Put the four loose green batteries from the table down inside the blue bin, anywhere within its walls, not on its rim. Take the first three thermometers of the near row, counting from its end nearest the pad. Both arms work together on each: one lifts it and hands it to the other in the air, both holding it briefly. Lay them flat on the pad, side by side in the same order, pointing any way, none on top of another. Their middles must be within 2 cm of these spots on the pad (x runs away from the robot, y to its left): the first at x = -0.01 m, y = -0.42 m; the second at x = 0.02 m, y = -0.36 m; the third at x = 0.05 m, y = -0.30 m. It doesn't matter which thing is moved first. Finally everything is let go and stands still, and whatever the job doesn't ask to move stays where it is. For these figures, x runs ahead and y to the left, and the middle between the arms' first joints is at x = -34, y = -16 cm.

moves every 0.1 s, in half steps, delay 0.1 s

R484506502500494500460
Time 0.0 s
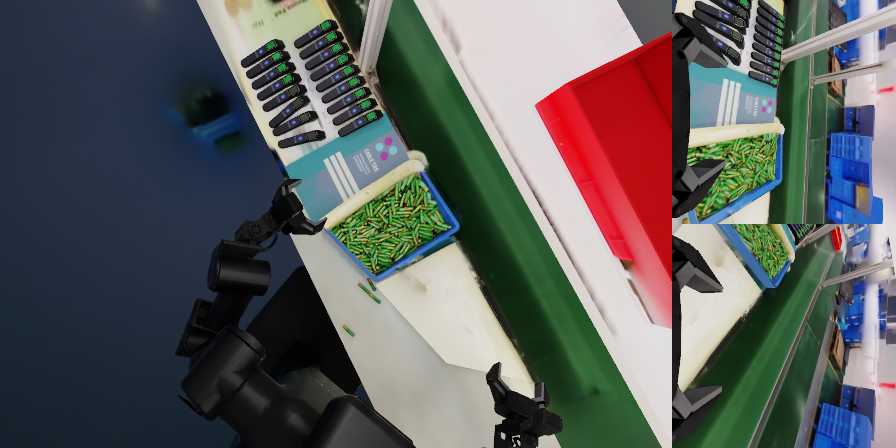C587 R608746173536556574590500457107e525741092 L483746280567558546555503417107e415742188

R470514503497488500460
R448524502496484501460
R437528503496480501460
R430532504496476501470e480464435
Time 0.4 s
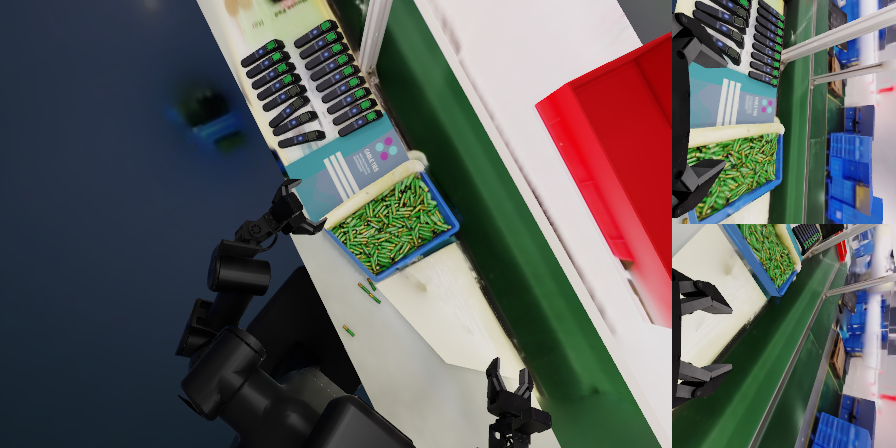C587 R601749173530557576593498465060e522739087 L483746280567558546555503417107e415742188

R430534504494476502482e489458430
R435534497492478499495
R433532501494478499500
R431532503493478501500
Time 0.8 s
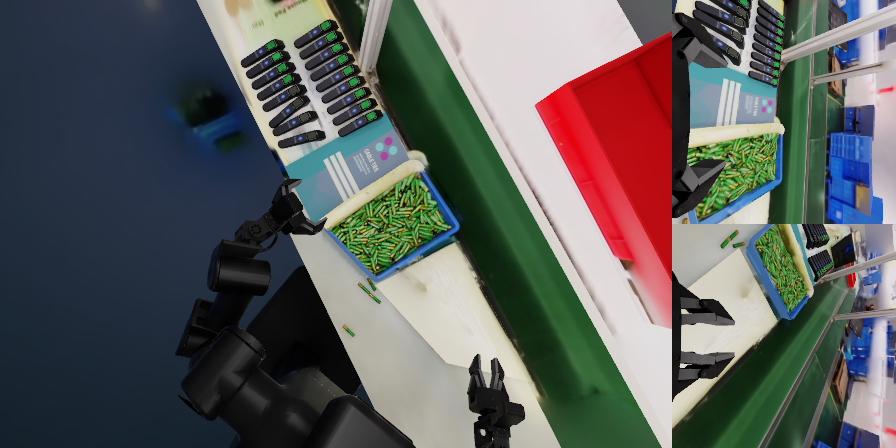C587 R588754175518559579598497480037e518732076 L483746280567558546555503417107e415742188

R433534501493478501500e511460449
R431532503496476501500e516458449
R432534500493476501500
R432534500493478501500
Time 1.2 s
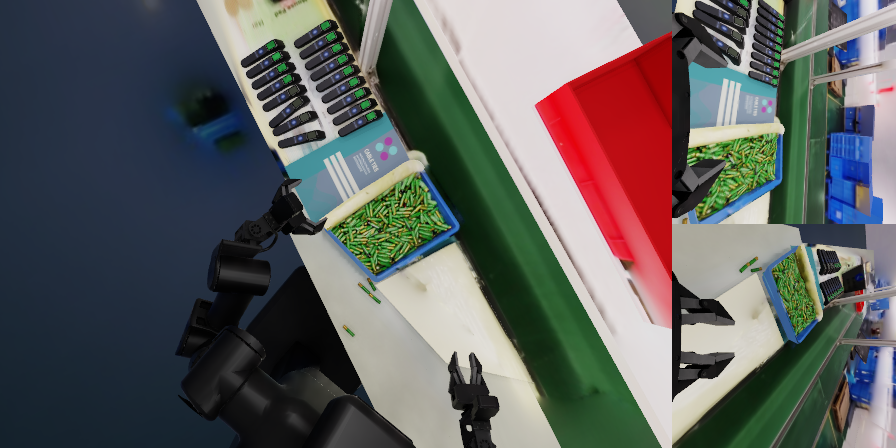C587 R575760176506562578600496496037e519725068 L483746280567558546555503417107e415742188

R431532503496478501500
R431532503494476502500
R433532501493476501500
R431530503494476499500
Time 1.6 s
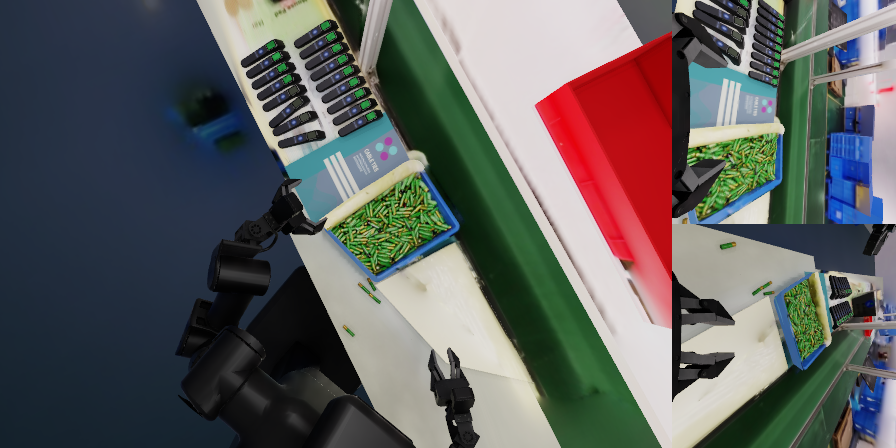C587 R562766176494565576599495512037e521720063 L483746280567558546555503417107e415742188

R431532503496478501500
R431530503496478501500
R433530501494478499500
R432530504494476499500
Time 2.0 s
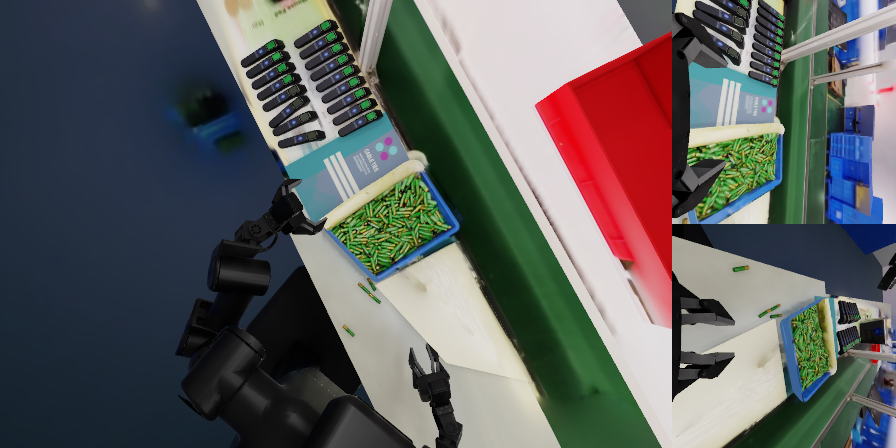C587 R549772177483567572596495527037e526718061 L483746280567558546555503417107e415742188

R432528504496476501500
R434526506496476501500
R432528504496476501500
R435528505496476501500
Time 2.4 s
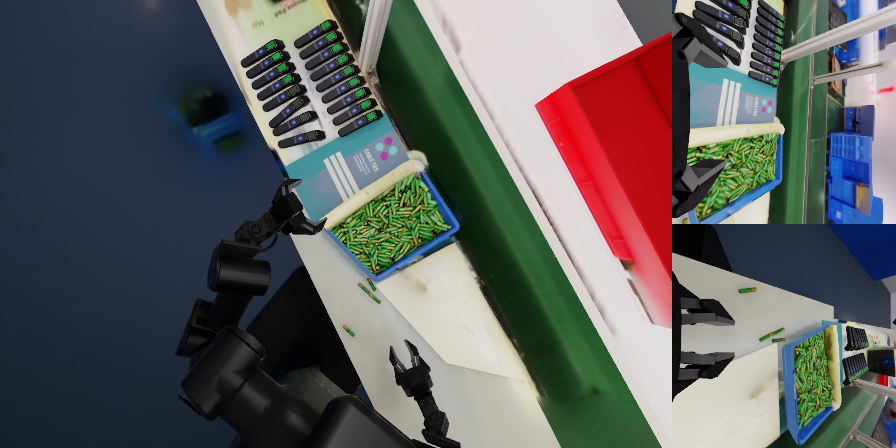C587 R536777178472570566590496543037e532719061 L483746280567558546555503417107e415742188

R435528505496476501500
R434526506496478498500
R432528504496478498500
R458516502498486501500
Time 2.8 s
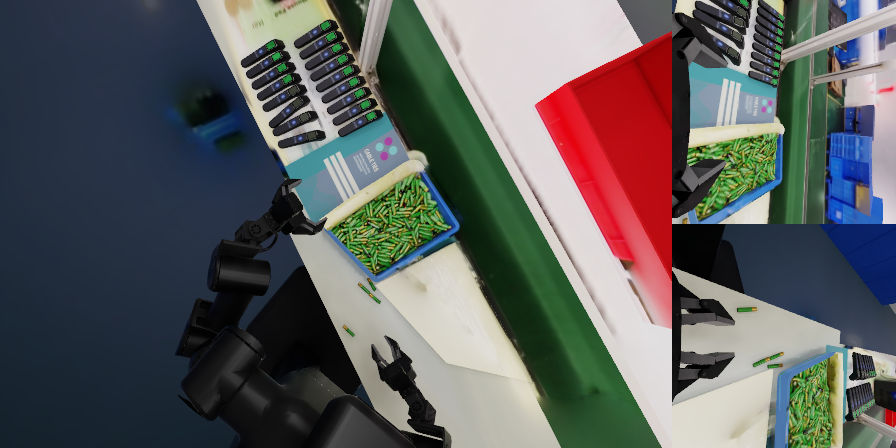C587 R523783179462572559583497556037e536722064 L483746280567558546555503417107e415742188

R467514503498488501500
R461516502497486500500
R458516502496484501500
R477510503497490500500
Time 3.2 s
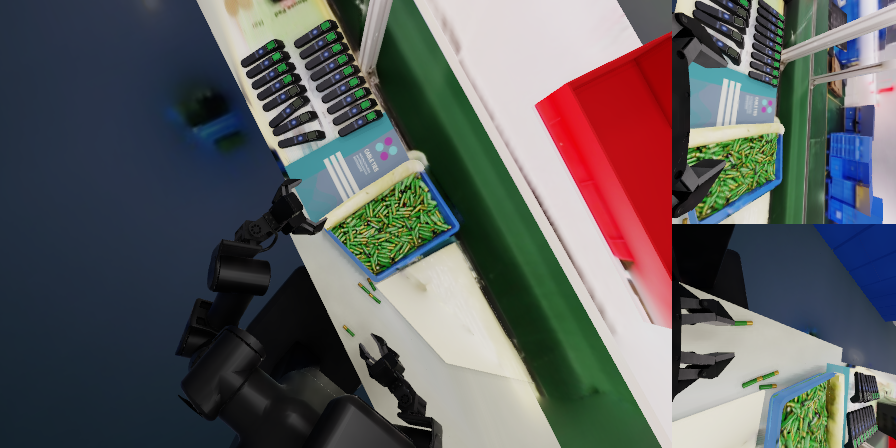C587 R515786179457573553577499564037e538724067 L483746280567558546555503417107e415742188

R484508502499494498500
R480510500499494498500
R478510502498492501500
R482506503498494501500
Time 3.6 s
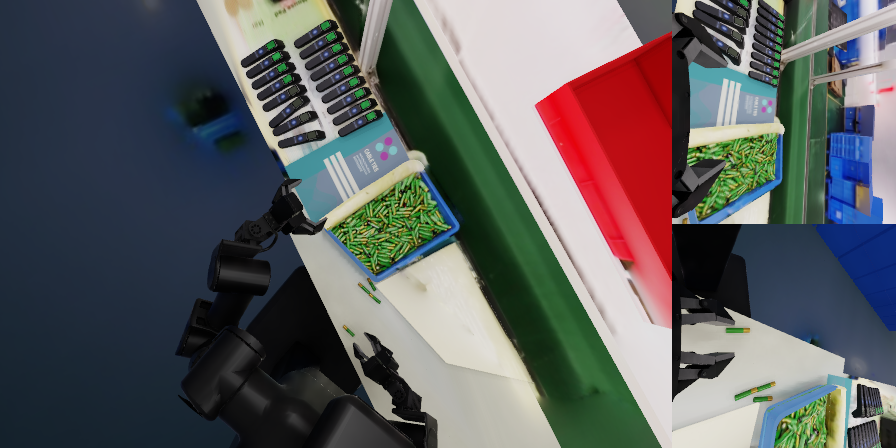C587 R511788179454574550573499568037e539726069 L483746280567558546555503417107e415742188

R488504504
R487504503500496500500
R488506501
R488504501498496501500
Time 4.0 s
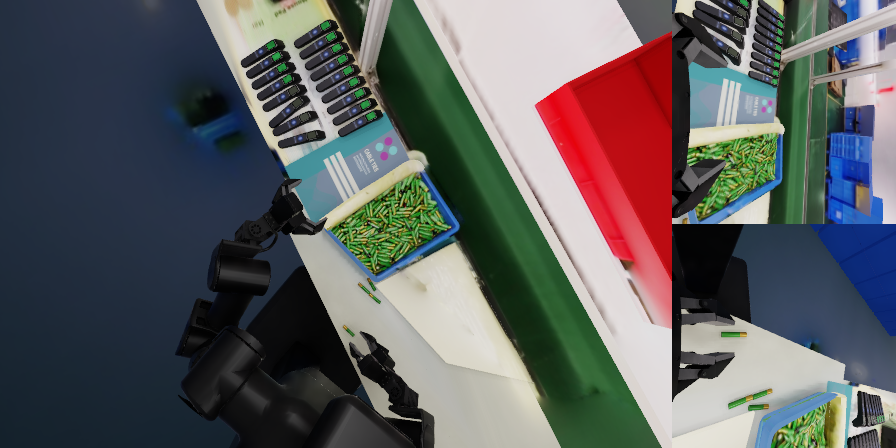C587 R509789179453574548571499570037e539728071 L483746280567558546555503417107e415742188

R488504501498496501500
R494502502
hold
hold
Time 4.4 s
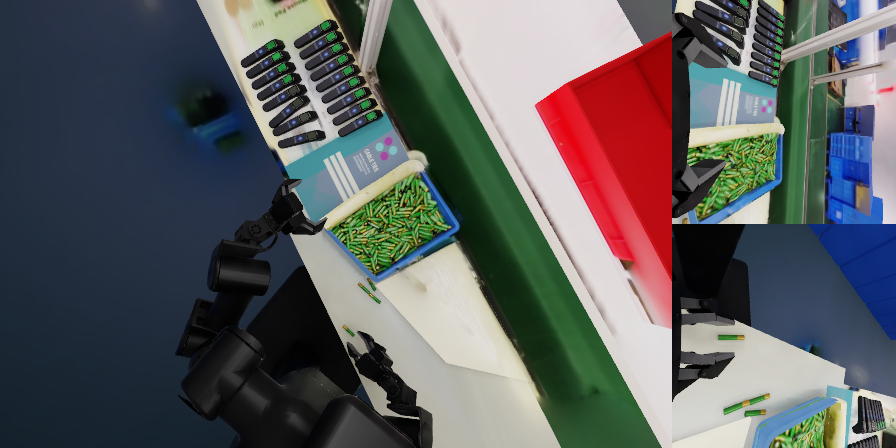C587 R507790180452574547570500572037e539728072 L483746280567558546555503417107e415742188

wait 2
R496504501
R494508502
R494508505
R495508506
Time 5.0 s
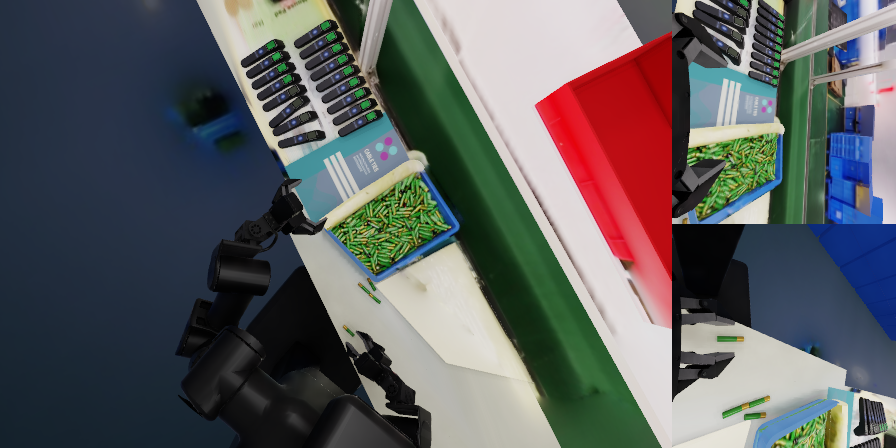C587 R506791180452574546570501572037e538729072 L483746280567558546555503417107e415742188

R495508506
R495508504
R496508505
R495508506
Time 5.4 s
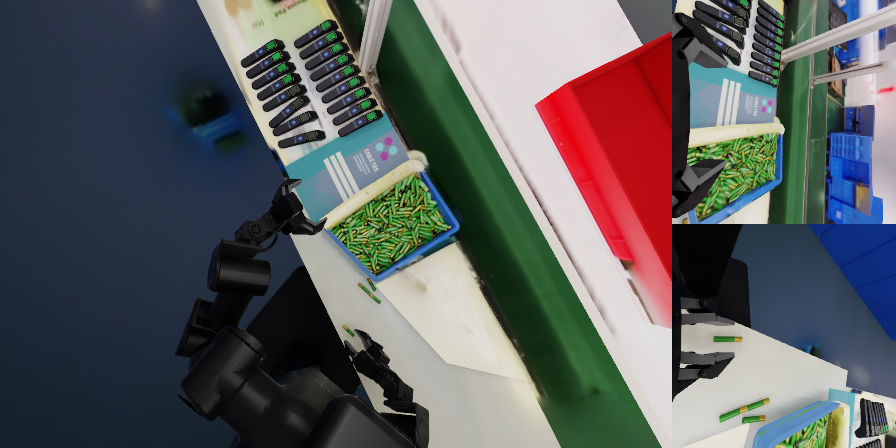C587 R505793180452574546570501572037e538730073 L483746280567558546555503417107e415742188

R495508506
R494508505
R494508505
R495506506
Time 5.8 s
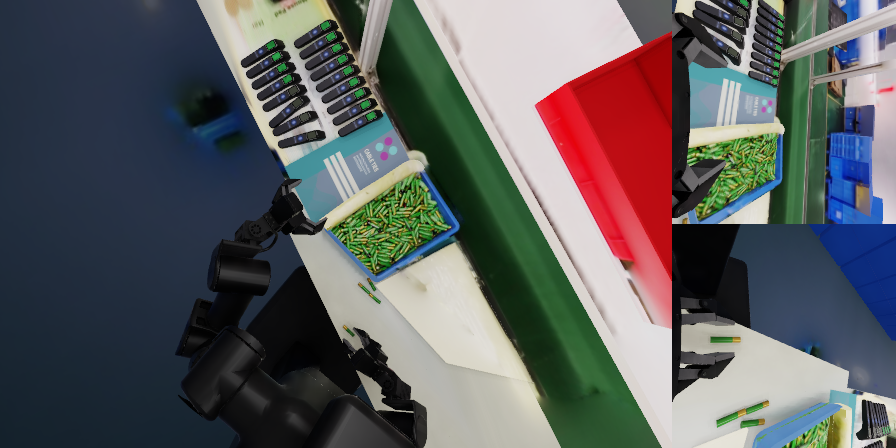C587 R504794181452574546570501572037e537730074 L483746280567558546555503417107e415742188

R496506505
R496508505502502499500
R496510505
R494510505
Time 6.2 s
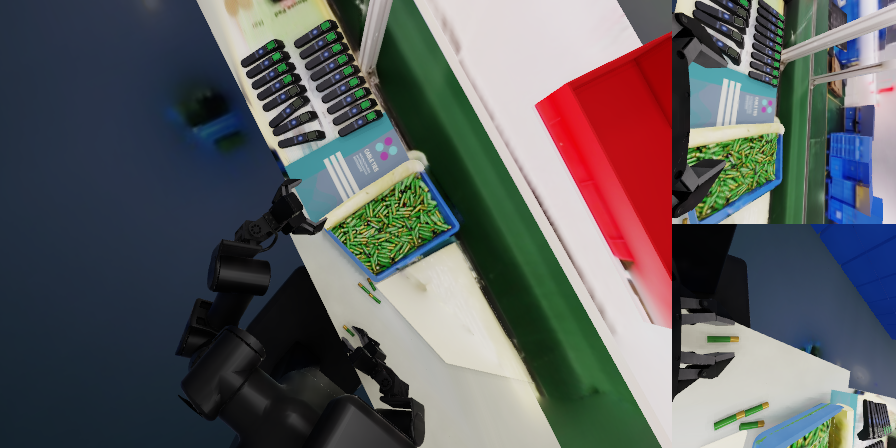C587 R503796182452574547570500571037e536731075 L483746280567558546555503417107e415742188

R495510504
R495508504
R498508504
R496508505
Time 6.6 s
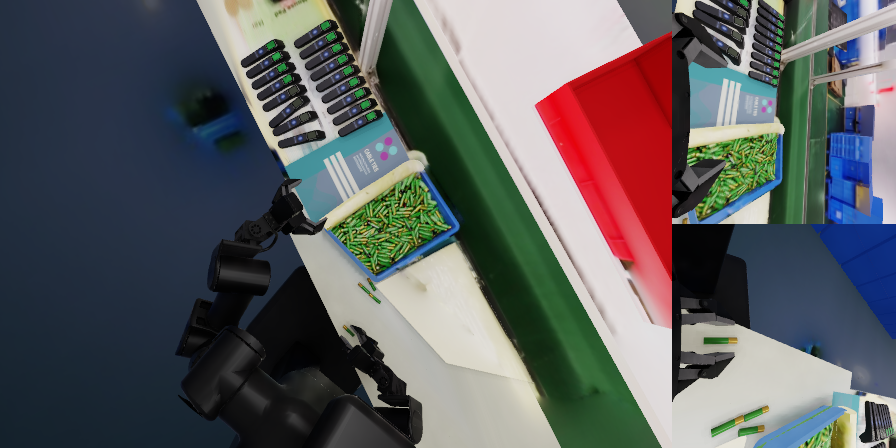C587 R502798182452574547570500571037e535732076 L483746280567558546555503417107e415742188

R498510504
R498510504
R498510504
R496508505
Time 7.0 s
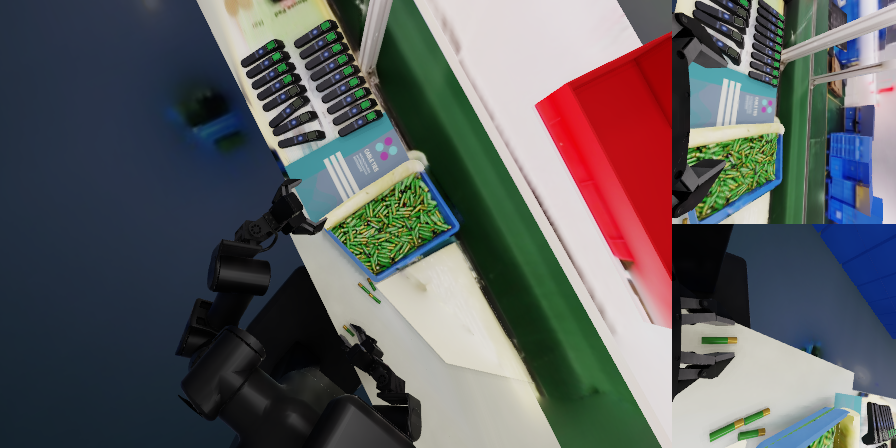C587 R502800183452574547570500571037e535732076 L483746280567558546555503417107e415742188

R497508502
R500508503
R500510503
R500510503
